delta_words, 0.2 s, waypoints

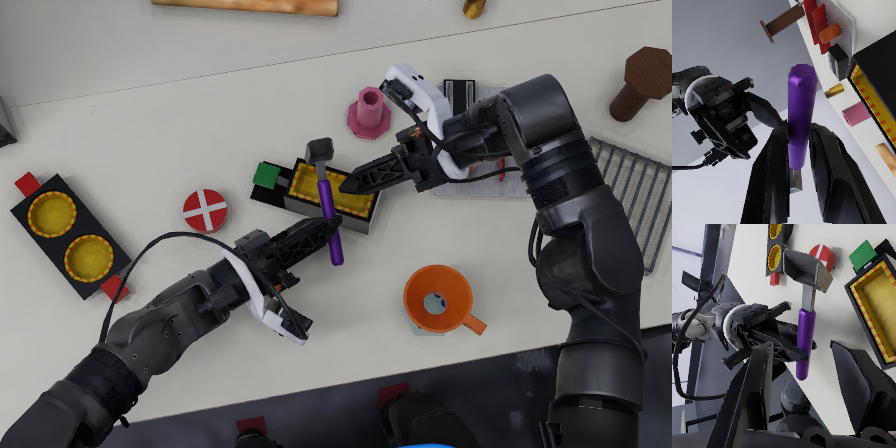R 21 805 269, -84 51 -18, 39 80 45, 33. L -10 842 236, 82 11 56, -35 87 34, 13. Camera 958, 0 96 27, 100 0 0

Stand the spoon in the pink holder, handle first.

R right 3 down 2 away 2 tipright 1 open 1 L down 2 near 1 tipaway 1 close 13
